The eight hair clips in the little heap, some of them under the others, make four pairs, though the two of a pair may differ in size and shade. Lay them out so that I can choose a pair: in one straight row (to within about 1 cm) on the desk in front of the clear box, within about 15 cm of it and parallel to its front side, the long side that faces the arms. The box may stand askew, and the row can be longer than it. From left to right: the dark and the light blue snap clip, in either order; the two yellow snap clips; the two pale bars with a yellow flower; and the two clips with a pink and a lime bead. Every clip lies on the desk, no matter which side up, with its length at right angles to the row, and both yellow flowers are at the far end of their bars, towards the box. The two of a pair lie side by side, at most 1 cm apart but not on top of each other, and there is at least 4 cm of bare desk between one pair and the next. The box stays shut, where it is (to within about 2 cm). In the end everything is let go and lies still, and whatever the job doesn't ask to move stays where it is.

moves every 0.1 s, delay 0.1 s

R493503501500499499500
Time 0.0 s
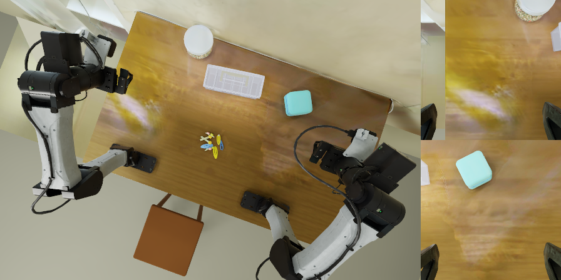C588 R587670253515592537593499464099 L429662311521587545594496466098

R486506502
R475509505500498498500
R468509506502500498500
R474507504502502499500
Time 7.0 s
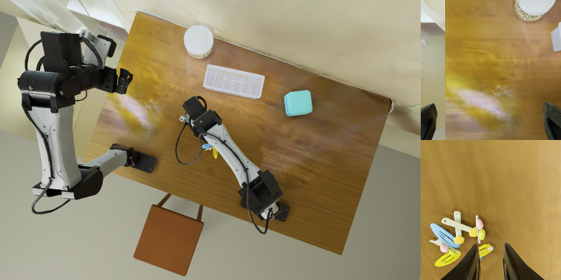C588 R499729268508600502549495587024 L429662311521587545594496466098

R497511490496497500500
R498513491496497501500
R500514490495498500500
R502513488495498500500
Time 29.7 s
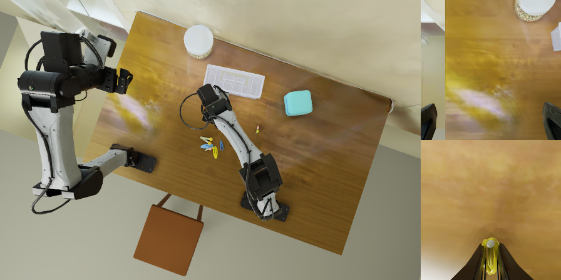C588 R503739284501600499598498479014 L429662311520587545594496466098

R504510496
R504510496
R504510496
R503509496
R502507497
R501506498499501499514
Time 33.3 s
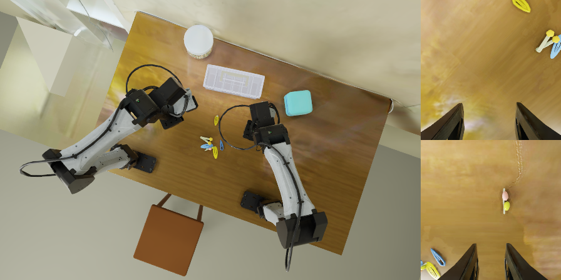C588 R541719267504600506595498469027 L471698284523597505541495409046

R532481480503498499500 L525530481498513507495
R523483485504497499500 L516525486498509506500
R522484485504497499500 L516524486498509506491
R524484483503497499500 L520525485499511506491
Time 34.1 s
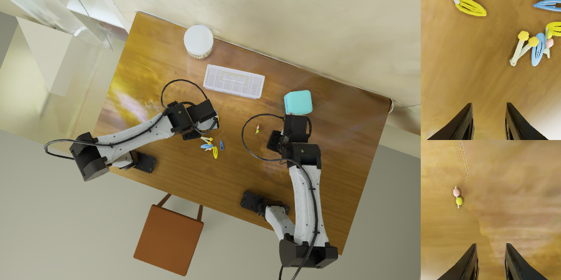C588 R559711259507599511594497466027 L485713273512599496518494402031

R529483480503497500500 L527521486501516505495
R527482481504496500500 L525517490502516504500
R522484483504495501500 L521510494502515503500
R517485487505495501500 L517505497502513502500
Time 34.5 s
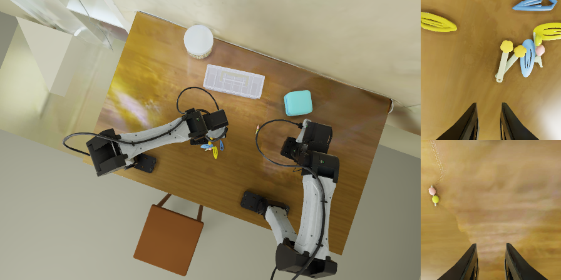C588 R572707253509599511593495463027 L491722267504600494503494400023

R512485490505495501500 L515504498502512501500
R505488494504495501500 L510502499502509501500
R503488496504496501500 L508503499502506501500
R503487497505496500500 L507503498502503500500
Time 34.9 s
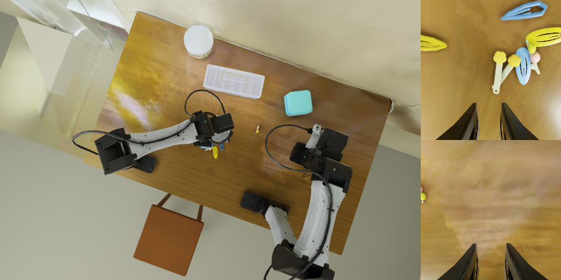C588 R577706249509599512593496463027 L494723266501600494494494400023

R504486498506497500500 L506504498
R503485498506497500500 L506505498
R503486499506498500500 L505506498
R500487500505498500500 L503509497
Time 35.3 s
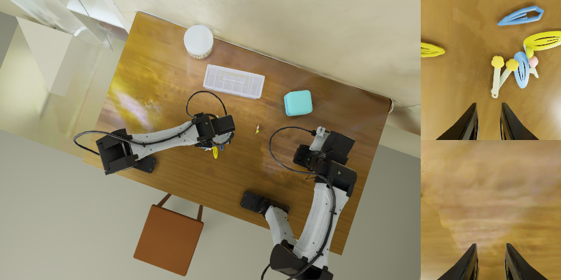C588 R580705247509599513593496464027 L496724265502600495491495400023

R498487502505497500500 L501511497
R496487502505497500500 L499511497
R496487503505498500500 L497510497
R497487503505498500500 L497509498
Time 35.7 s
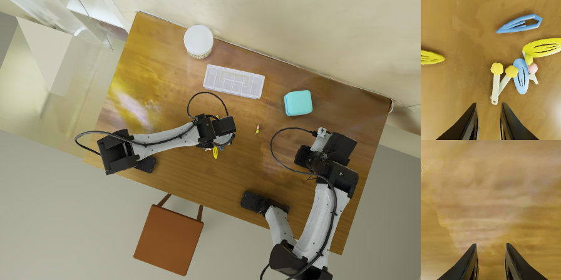C588 R581705247509599513593496464027 L497725265504600495491496401023

R497487503505498500500 L497508498
R497489503505498500500 L497507498
R498493502503499500500 L497507498
R499497501 L497506499
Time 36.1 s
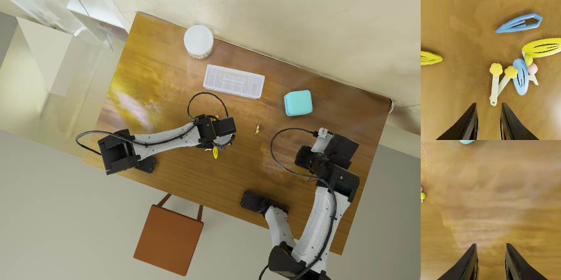C588 R580702248509598517594497465027 L497726264503600495491496401023

L498504500
hold
hold
hold
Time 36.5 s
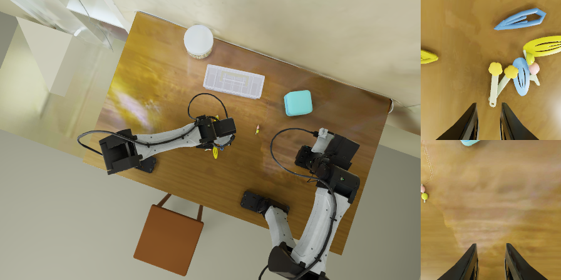C588 R580702248509598517594498466027 L496727264501600496491496400023

L493507498499504500500
L486514496499507500500
L486516496499508500500
L493511499500507499500
L501504501500505497500
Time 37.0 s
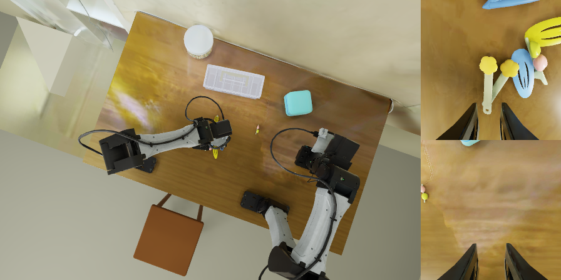C588 R580702248509598517594498466027 L492734263499600495487495401023

L502503502500504498500
L502502501500503498500
L501501501
hold
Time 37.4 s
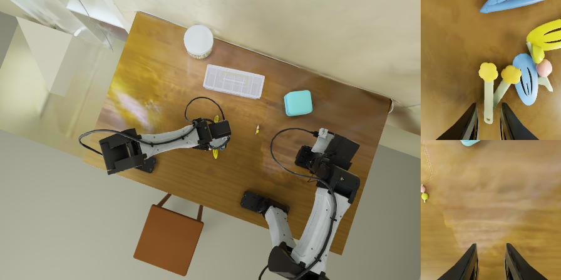C588 R580702248509598517594498466027 L493735263501600495484496401023

hold
hold
hold
hold
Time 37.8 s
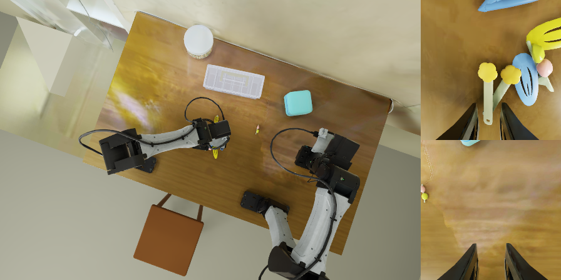C588 R580702248509598517594498466027 L493735263501600495484496401023

hold
L500499501500500500495
L500499501500500500495
L501499500500500500495
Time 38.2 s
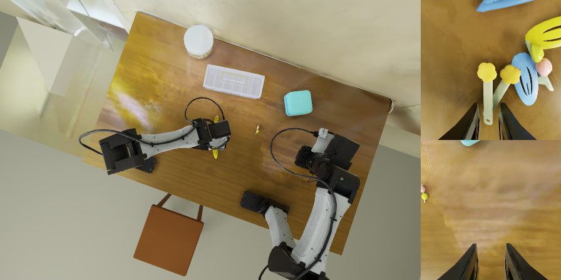C588 R580702248509598517594498466027 L493735263501600495482496402019

L501499500500500500495
L501499500500499500495
L501499501500499500495
L501499500500499500495
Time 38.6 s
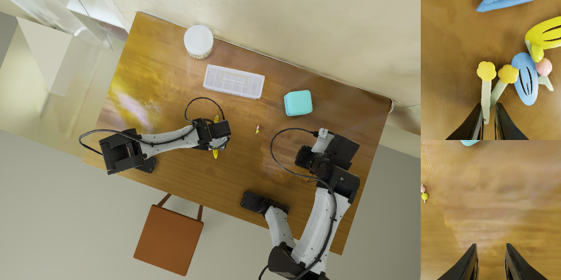C588 R580702248509598517594498466027 L493735263501600495482496402013

L501499500500500500495
L501499500500500500495
L501499500500500500495
L501499501500499500495
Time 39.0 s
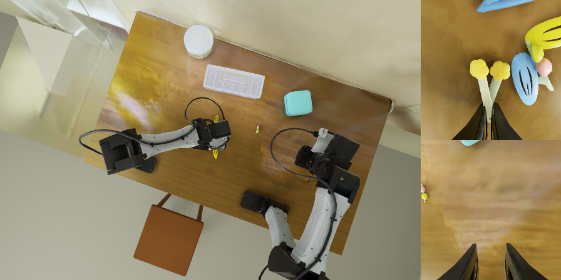C588 R580702248509598517594498466027 L493735263501600495482496402008

L501499501500499499495
L504492501501500496508
L506484501501500494500
L506476502500500497500
L506469502500500500500
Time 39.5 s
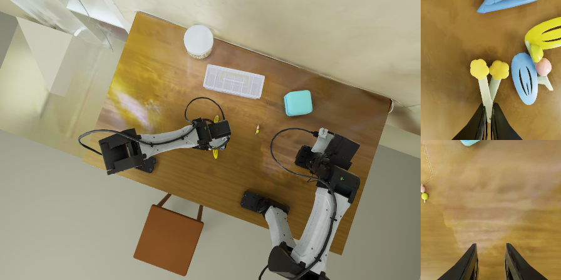C588 R580702248509598517594498466027 L493735263501600495482496402008

L509474502500476499500
L510484503501453497500
L505492501501434498500
L503493501501425498500
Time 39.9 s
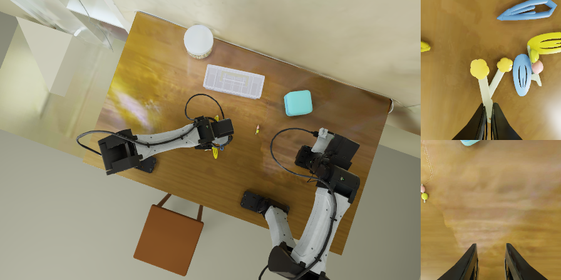C588 R580702248509598517594498466027 L494729264500600496506496400008

L508490502501437498500
L513487503501452498500
L524486506501464498500
L531489508500469499500
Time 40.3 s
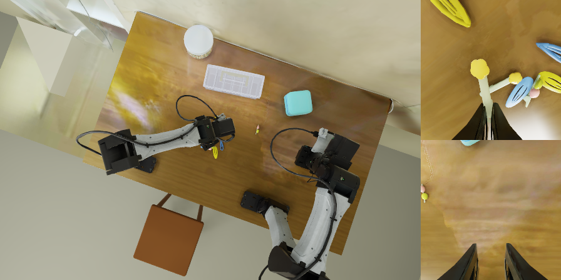C588 R580702248509598517594498466027 L496726265503600498560497420008

L536496510500472500500
L540499511500473499500
L542500511500473499500
L541500510500474500500
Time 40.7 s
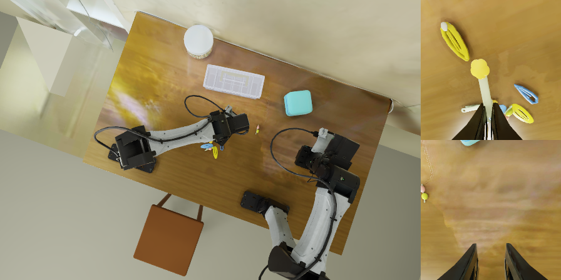C588 R580702248509598517594498466027 L507725269503600500580497439008

L527500507500481499500
L524500506500481499500
L523499506500482500500
L525500506500483499500
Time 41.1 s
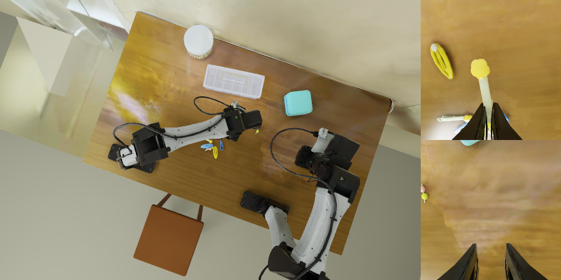C588 R580702248509598517594498466027 L517724272503600501590498457008

L520503504499483500500
L516502503499482500500
L512501502499486500500
L506504503500490500500
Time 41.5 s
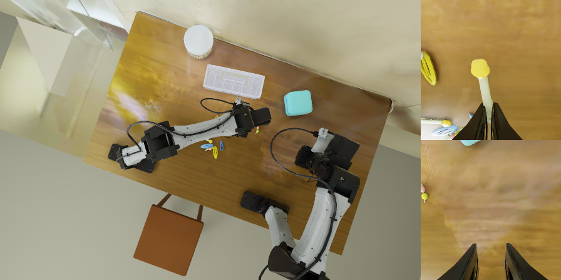C588 R580702248509598517594498466027 L523725274503600501596498472008

L502507504500495500500
L501509504
L499510504
L498513503
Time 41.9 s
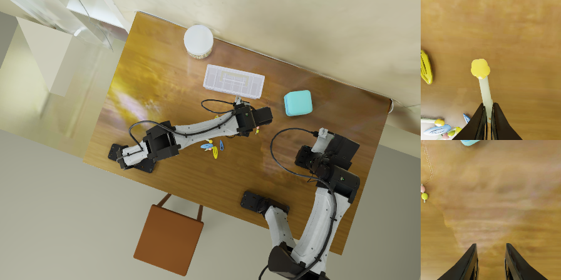C588 R580702248509598517594498466027 L524725274503600502597497477008

L496516503
L495516503498499502500
L494514502498499503500
L495512502498499503500
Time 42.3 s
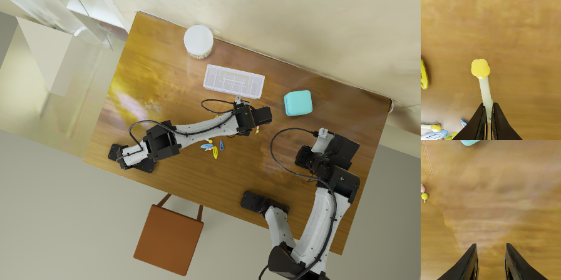C588 R580702248509598517594498466027 L525726275505600502597496477008

L495511501499499503500
L495510501
L495509501
L496509500
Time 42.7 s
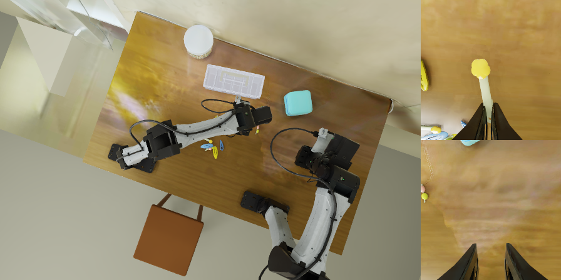C588 R580702248509598517594498466027 L524727275504600502597496477008

L496508500
L497506500
L498503500
hold
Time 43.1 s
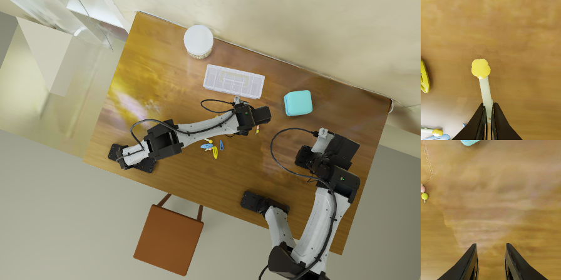C588 R580702248509598517594498466027 L523729275502600501597498478008

hold
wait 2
L499505500
L497510500500500499500
L497511500
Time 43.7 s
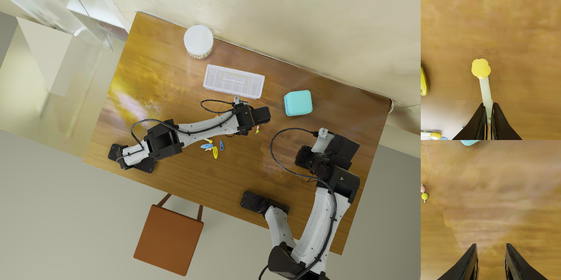C588 R580702248509598517594498466027 L523730275502600501597498478008

L499508500
L503502501
L502502501
L501502500
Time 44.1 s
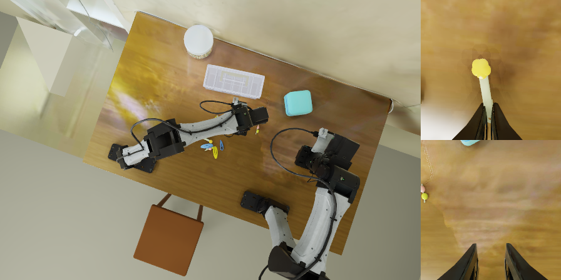C588 R580702248509598517594498466027 L523734275503600502598498478008

hold
hold
hold
hold
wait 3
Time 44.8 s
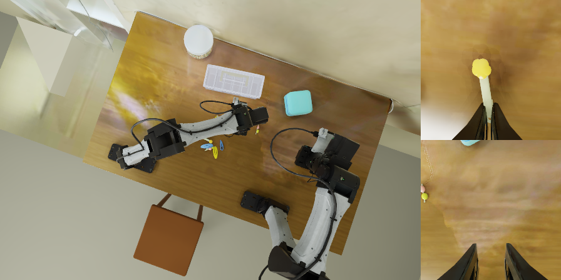C588 R580702248509598517594498466027 L523734275503600502598498478007

L500500500500500500514
L500500500500500500514
L500500500500500500508
hold
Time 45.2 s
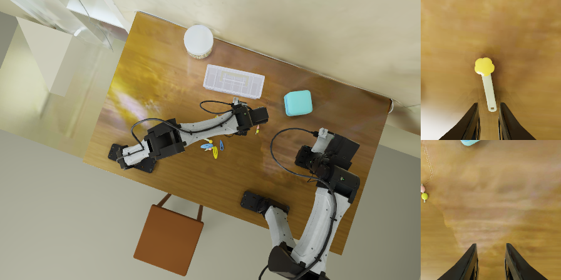C588 R580702248509598517594498466027 L523734275503600502598498478020

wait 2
L501492500500500498500
L503485501501500496500
L504477502500500498500
L505468502500500500500
L509469504501523498500
L512481504501547495500
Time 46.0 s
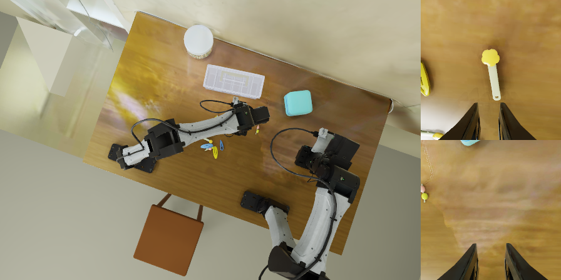C588 R580702248509598517594498466027 L523730275501600500597499476020

L506491502501566498500
L504493502500575498500
L504493502500580498500
L505492502501583498500
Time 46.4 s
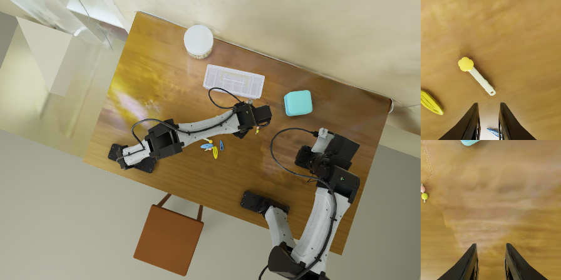C588 R580702248509598517594498466027 L524728275502600498568497427020

L505491502501584497500
L505491502501584497500
L495490499501566498500
L485488496501547498500
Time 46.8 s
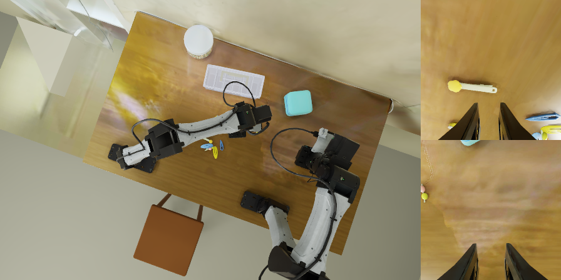C588 R580702248509598517594498466027 L525729274500600495496495400020

L471486491501531498500
L467475490501523495500
L466468489502518493500
L466472489502516493500
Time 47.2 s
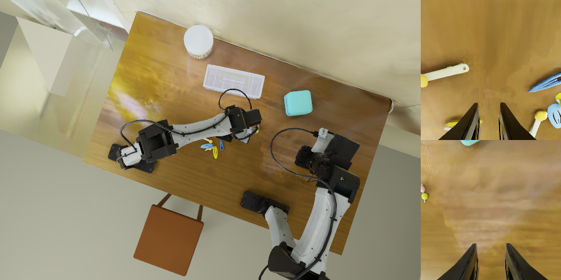C588 R580702248509598517594498466027 L514731270495600493465492407020

L465479488502514495500
L466484489501513496500
L475485491502511496500
L480484493502511495500
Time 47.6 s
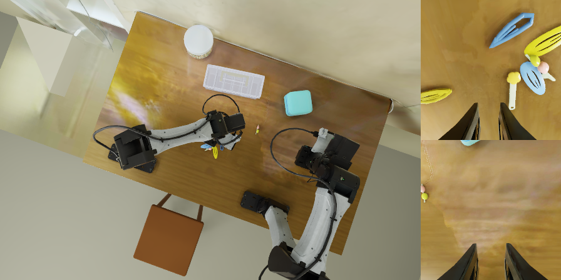C588 R580702248509598517594498466027 L501728266495600493453492412020

L484485494502511495500
L486486494502510495500
L492486496502509495500
L497490496502506496500
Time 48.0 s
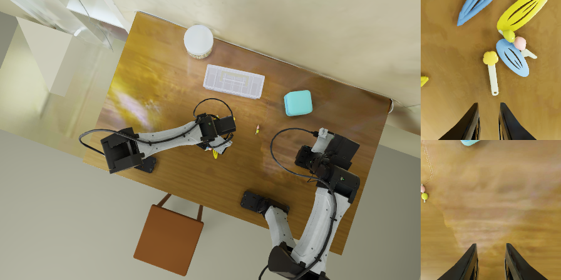C588 R580702248509598517594498466027 L494728264496600493446492416020

L502492496502504496500
L503495495502503496500
L504495494502503496500
L504496494501502496500
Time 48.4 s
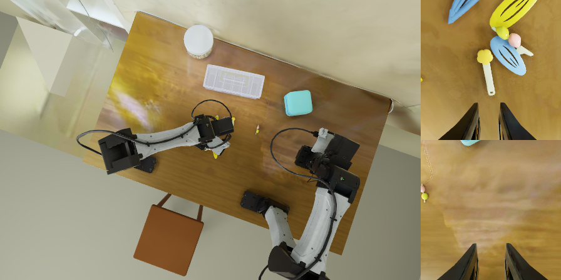C588 R580702248509598517594498466027 L493729263496600493444493418020

L504496495501502496500
L503496496501501497500
L503494496501501497500
L503493496501501497500
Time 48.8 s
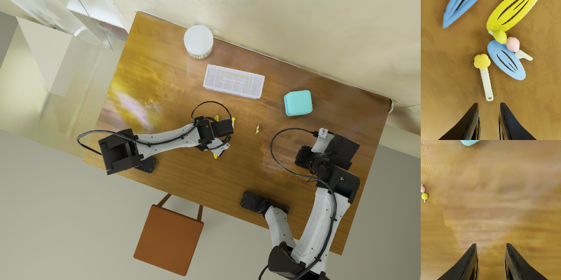C588 R580702248509598517594498466027 L493730263497600494443493418020

L503492497501501497500
L503492497501501497500
L503492497501501497500
L503492498501501497500
L503493499
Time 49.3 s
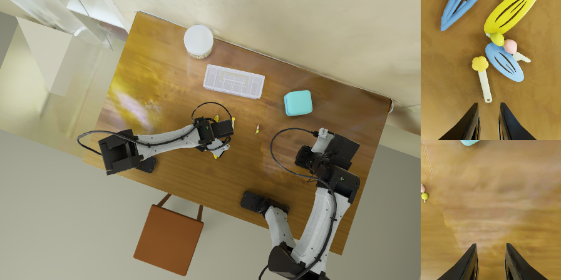C588 R580702248509598517594498466027 L494730262498600494442494419020

L502495500
L501497500
hold
hold
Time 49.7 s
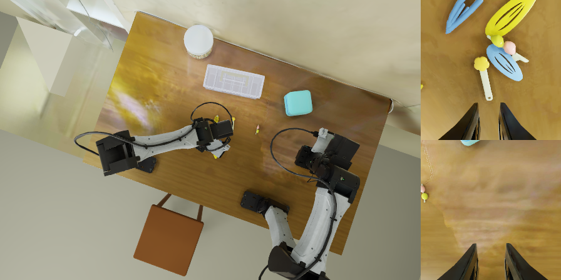C588 R580702248509598517594498466027 L494728262499600494442495419020

hold
L501507499501494501500
L501515498501487501500
L502520499501486502500
L500524500500488503500
L500524500499492504500
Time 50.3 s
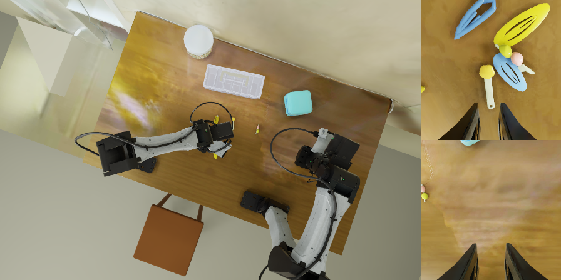C588 R580702248509598517594498466027 L496730262503600496450498414020

L496523500499496505500
L496519500499498505500
L496516500499499505500
L496514500499499505500
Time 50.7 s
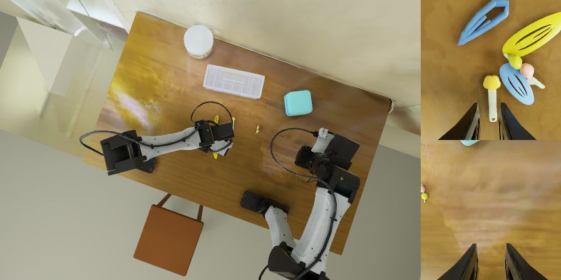C588 R580702248509598517594498466027 L497733262503600496454498411020

L496513500499500504500
L496511500499500504500
L496511500499500504500
L496511500499500504500
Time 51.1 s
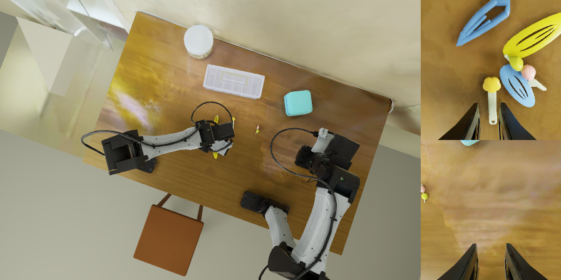C588 R580702248509598517594498466027 L497734262502600496454498411020

L497509500
L498505500500500502495
L499502500500500500495
L499501500500500500495
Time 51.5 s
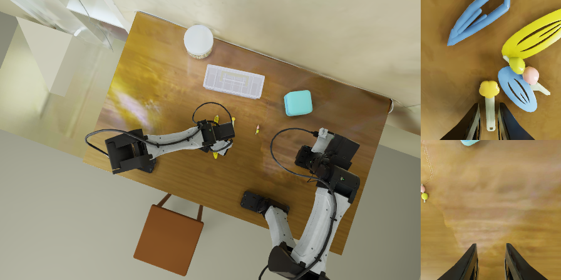C588 R580702248509598517594498466027 L496737262500600496454496411018

L499501500500500500495
L499501499500500500495
L499501499500500500495
L498501499499500501495
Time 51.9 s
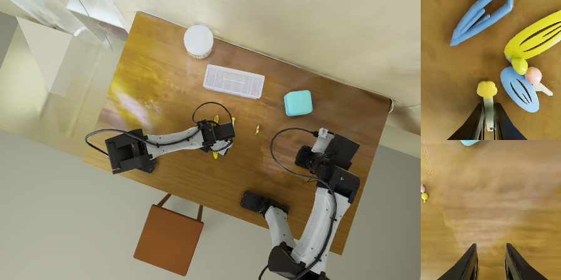C588 R580702248509598517594498466027 L496737262500600496454497411011

L498501498499500501495
L499501498499500501495
L498501498499500501495
L501493499500500498508
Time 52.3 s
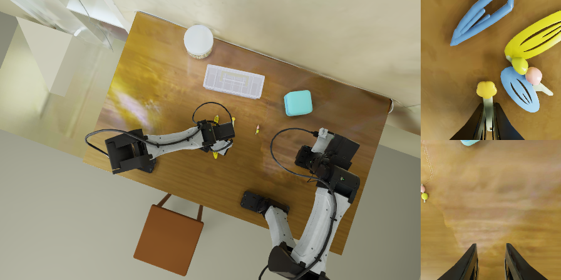C588 R580702248509598517594498466027 L496737262500600496454497411010

L504486500501500495500
L504478500500500498500
L504469500499500501500
L511470502500476498500
